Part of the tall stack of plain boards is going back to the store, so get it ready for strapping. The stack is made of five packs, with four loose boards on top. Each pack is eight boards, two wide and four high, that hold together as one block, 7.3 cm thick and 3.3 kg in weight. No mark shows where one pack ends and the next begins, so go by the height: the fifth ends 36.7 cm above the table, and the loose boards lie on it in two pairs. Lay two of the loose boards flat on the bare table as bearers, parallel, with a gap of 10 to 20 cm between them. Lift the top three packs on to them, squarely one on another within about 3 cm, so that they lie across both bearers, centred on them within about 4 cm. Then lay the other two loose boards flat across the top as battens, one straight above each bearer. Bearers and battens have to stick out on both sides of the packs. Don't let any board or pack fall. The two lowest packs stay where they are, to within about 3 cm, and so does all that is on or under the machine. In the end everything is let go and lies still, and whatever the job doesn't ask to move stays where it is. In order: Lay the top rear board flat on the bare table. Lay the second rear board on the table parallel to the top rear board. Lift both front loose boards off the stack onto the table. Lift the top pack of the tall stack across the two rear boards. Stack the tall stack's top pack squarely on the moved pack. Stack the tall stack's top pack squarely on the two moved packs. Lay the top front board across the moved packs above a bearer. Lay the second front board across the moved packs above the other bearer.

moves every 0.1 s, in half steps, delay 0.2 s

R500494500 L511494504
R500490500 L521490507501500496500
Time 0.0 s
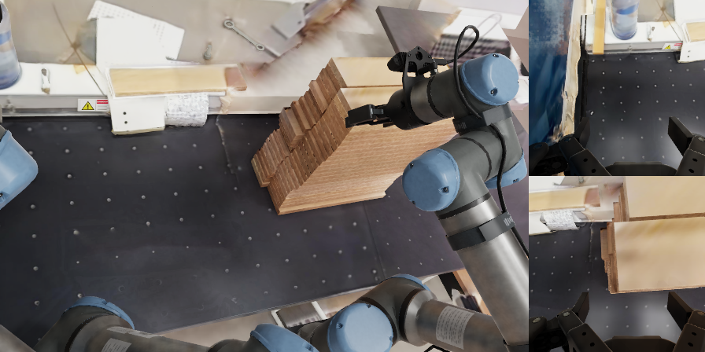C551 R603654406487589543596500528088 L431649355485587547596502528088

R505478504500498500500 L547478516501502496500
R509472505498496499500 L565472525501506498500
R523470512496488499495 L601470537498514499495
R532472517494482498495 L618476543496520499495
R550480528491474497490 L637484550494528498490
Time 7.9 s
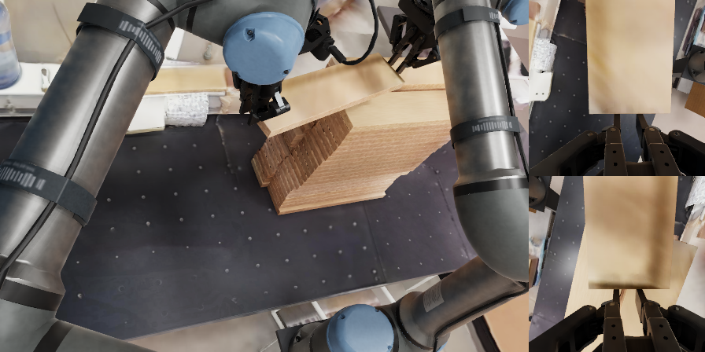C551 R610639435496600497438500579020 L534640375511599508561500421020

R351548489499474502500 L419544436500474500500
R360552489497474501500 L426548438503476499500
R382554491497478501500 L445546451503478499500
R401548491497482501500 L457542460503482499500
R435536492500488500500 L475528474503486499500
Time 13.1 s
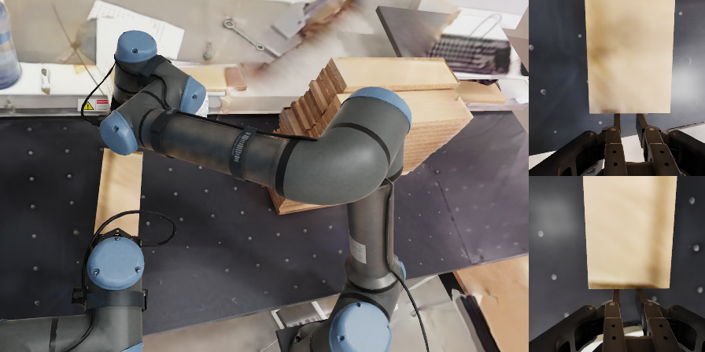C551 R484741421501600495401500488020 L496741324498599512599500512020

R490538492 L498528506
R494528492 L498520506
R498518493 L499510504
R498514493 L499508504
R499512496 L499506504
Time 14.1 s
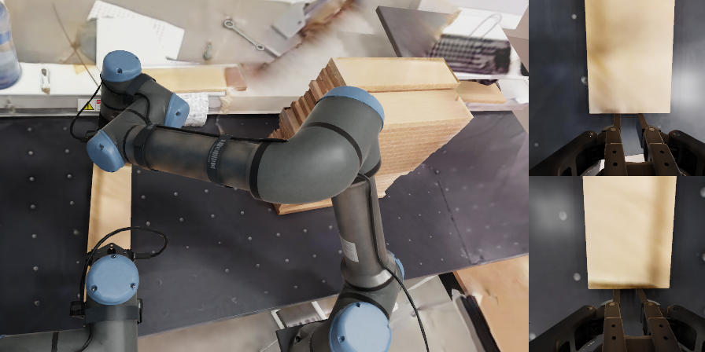C551 R480751420501600494401501485020 L495751323498599512599500515020

L499496504
L501496504
L501496504
L501496504
L499496504
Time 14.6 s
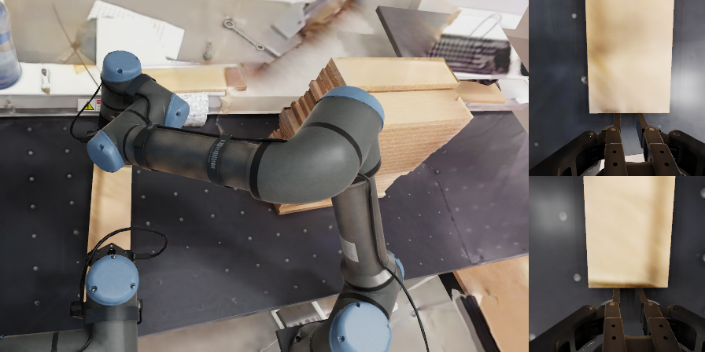C551 R480751420501600494401501485020 L495751323498599512599500515020

L499496504
R500502506502500501500 L499498496
R499500515 L502500488498500499500
R498494518 L503494486
R501486515 L503488491
R512460513500502500500 L508464496
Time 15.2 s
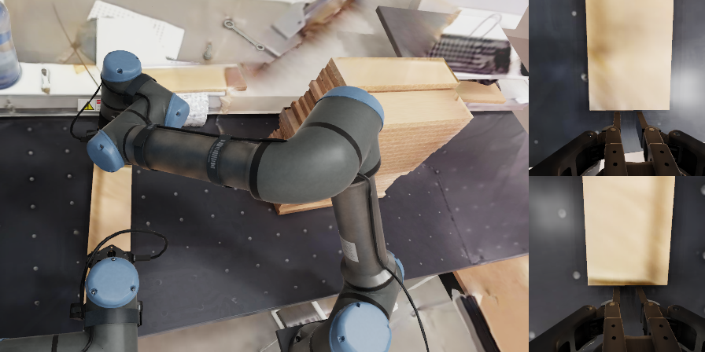C551 R480750421501600495401500485020 L496751321498599511599500515020

R526438516 L515450499502504501500
R555402513499508502500 L530432512502510501500
R577388510499512502500 L540430526502514501500
R603376502500518500500 L551430543502516501500
R612378501500518500500 L554434551500518500500
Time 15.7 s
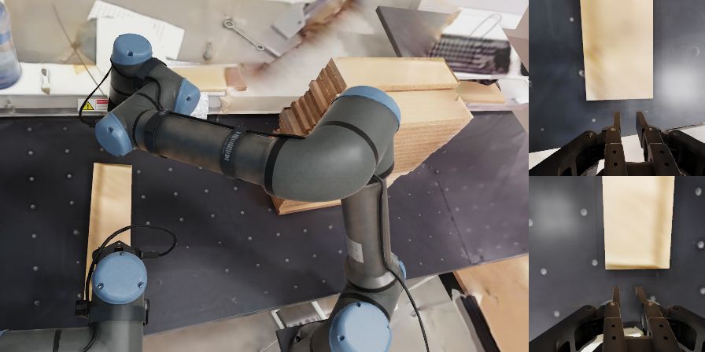C551 R488736424501600494401500489020 L500740323499599512600500510020

R619378499500520500500 L559438556500520500500
R621380500500520500500 L558440558500522500500
R619380499500522500500 L560442559502522501500
R620382501500522500500 L559442561502522501500
R619380505502524501500 L559438561502522501500
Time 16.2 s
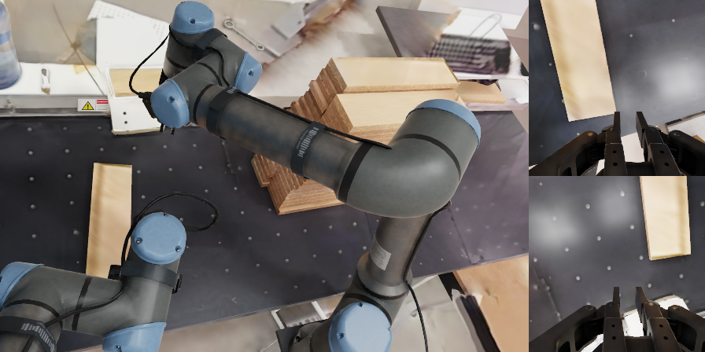C551 R514709423500600494400501504020 L513726335501599513600500494020

R618380507500524500500 L559438561500522500500
R619380512500524500500 L559436561501524498500
R619380516500524500500 L561436561501524498500
R621382517502526501500 L561432561501526498500
R621382519502526501500 L563430562500526500500
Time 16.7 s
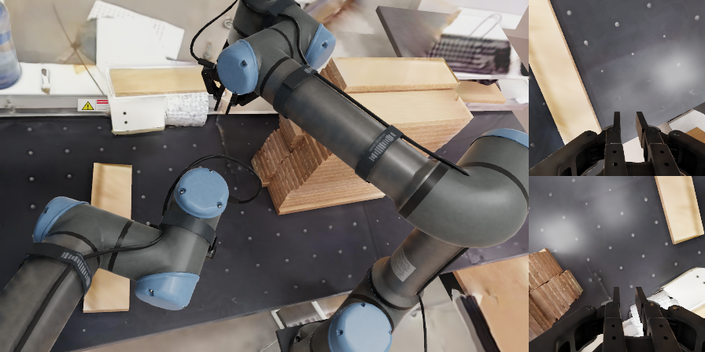C551 R540682425500600494402501522020 L526712348503599513597500477020

R626388521499528502500 L563430562500528500500
R627392523500528500500 L564430565502528501500
R636400524500530500500 L566428567502530501500
R638406524500530500500 L567426568503530499500
R646420525500532500500 L571424569501530498500
